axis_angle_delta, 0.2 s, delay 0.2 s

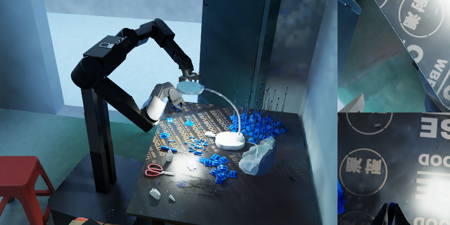R 343 200 45, 32 34 -88, 71 -71 -2, 7. L 338 385 73, 25 -11 -96, -42 -91 0, 60. Camera 880 -1461 1204, -29 77 -56, 94 35 0

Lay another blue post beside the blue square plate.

right position: 0.6 3.1 -0.8; rotation: -0.12 -0.17 0.98 5.4; gripper: 0.0
left position: 0.0 0.0 0.0; gripper: 6.0
